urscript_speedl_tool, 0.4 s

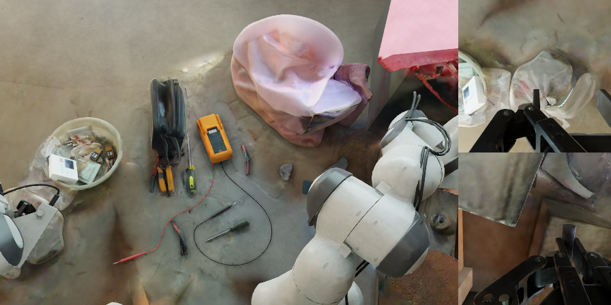R 567 1154 427, -2 100 0, -100 -2 8, 13. L -504 973 198, -9 99 4, -42 0 -91, 63. Camera 1315, 0 92 40, 100 0 0

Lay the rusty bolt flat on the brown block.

speedl(in_tool([0.002, 0.001, 0.003, 0.00, 0.00, 0.00]), a=5) # right
rq_move(254) # right
speedl(in_tool([0.000, 0.000, 0.000, 0.00, 0.00, 0.00]), a=5) # left
rq_move(74) # left
